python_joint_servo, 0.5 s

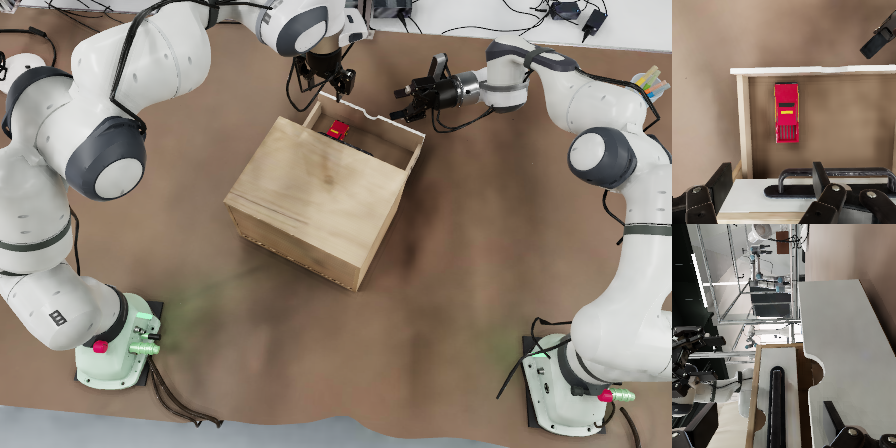R joints -3 71 28 -67 62 96 -39, 599 -87 145, -36 93 1, -2 1 -100, 87. L joints -40 27 -1 -85 1 113 -19, 538 81 259, 2 -1 -100, -36 -93 0, 70. Camera -174 1 1164, 39 3 -92, 9 -100 1
right.servo_j([-0.057, 1.231, 0.490, -1.166, 1.080, 1.684, -0.680])
right.gripper.move(0.087)
left.servo_j([-0.699, 0.478, -0.015, -1.486, 0.026, 1.968, -0.333])
left.gripper.move(0.070)

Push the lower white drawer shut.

right.servo_j([-0.111, 1.012, 0.572, -1.644, 1.188, 1.869, -0.896])
left.servo_j([-0.739, 0.041, -0.066, -2.077, 0.017, 2.097, -0.426])
